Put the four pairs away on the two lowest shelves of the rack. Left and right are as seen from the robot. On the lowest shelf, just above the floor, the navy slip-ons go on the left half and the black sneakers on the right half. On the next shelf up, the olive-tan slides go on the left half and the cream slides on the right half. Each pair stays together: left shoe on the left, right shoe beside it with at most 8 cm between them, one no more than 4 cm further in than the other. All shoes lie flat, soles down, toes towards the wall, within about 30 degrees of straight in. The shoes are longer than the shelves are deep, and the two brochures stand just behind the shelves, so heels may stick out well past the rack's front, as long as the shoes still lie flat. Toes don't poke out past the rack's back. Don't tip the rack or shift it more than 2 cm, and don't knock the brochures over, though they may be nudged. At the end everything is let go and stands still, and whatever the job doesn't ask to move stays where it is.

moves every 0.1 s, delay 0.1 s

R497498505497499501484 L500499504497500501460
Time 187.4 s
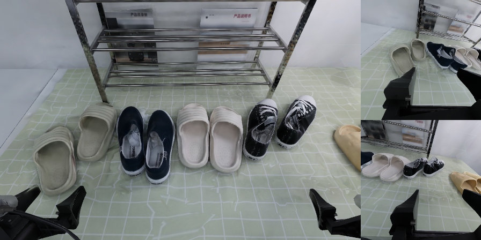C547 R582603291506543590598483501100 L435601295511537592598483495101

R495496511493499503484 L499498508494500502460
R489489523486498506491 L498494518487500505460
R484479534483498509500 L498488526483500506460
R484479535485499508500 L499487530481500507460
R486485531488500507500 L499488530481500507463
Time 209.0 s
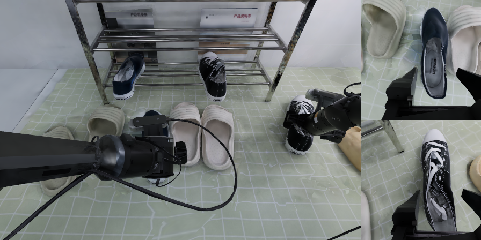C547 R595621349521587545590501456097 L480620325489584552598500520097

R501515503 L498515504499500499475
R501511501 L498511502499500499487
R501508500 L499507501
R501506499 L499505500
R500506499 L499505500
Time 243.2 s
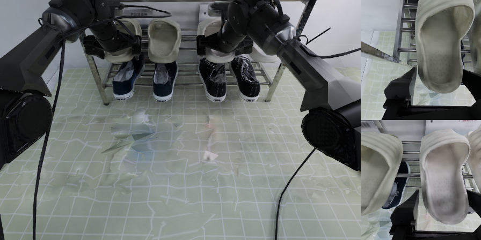C547 R527576387497576565600501504100 L451579389498583556600499505100

R501489488 L500489490
R501481482 L500481485
R502477472 L501476474
R502477463 L502475466
R501482455 L502480456
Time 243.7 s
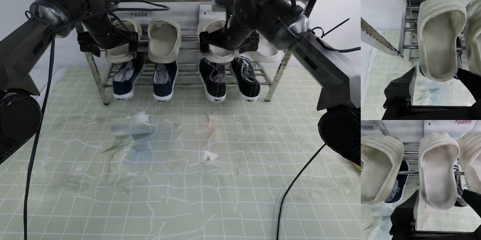C547 R529570379497577564600501504100 L449573382498583556600499505100

R500485452 L505484451
R500488454 L505488453
R500490457 L505490458
R501492468 L504493469
R500494476 L503494478
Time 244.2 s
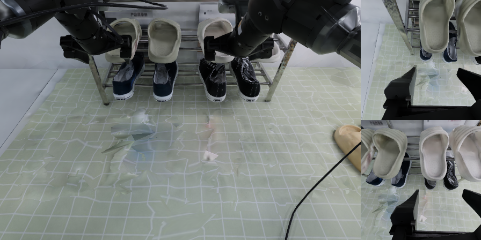C547 R530565360497577564600500504100 L451568362498584555600499505100

R500496488 L502496489
R499497495 L502497496
R498498499 L502498500
R498498500 L502498501
R498498499 L502498501
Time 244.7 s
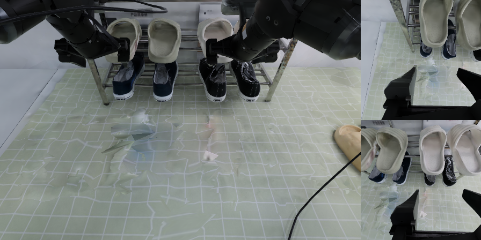C547 R530565357497576564600501504100 L450567359498583555600499505100

R499498500 L502497501
R499498500 L502498500
hold
hold
hold
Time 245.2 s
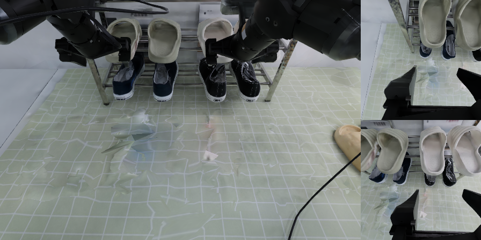C547 R529565357497576565600500504100 L451567359498583556600499505100

hold
hold
hold
hold
hold
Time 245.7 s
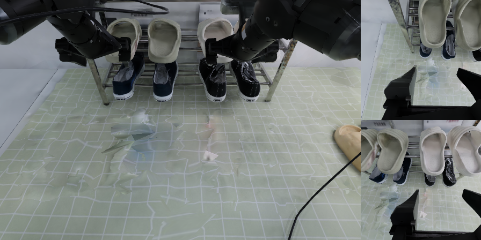C547 R529564357497576565600500504100 L451567359498583556600499505100

hold
hold
hold
hold
hold
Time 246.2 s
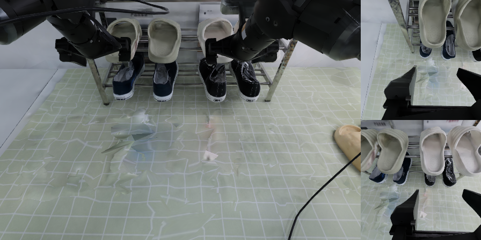C547 R529564357497576565600500504100 L451567359498583556600499505100

hold
hold
hold
hold
hold
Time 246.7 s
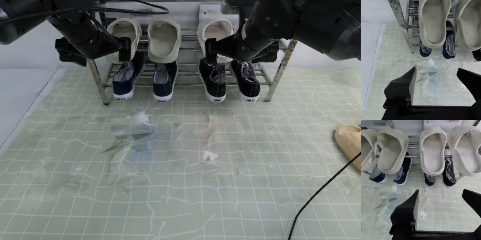C547 R529564357497576565600500504100 L451567359498583556600499505100

done
